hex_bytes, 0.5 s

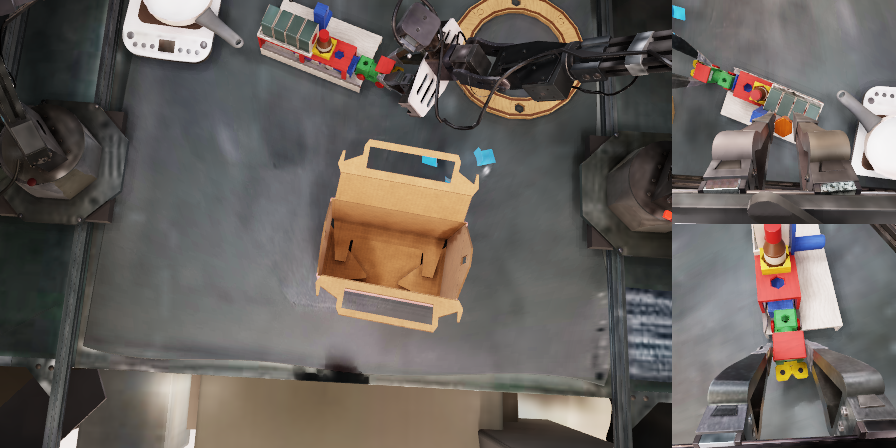R 91 859 427, -67 66 33, 47 4 88, 27. L -62 727 490, 6 97 -25, -100 7 3, 15. Camera 928, 1 98 20, 100 -1 0

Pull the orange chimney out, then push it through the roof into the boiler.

80C7FD7F07FF8077FEFFF8067F0803800800800FFF
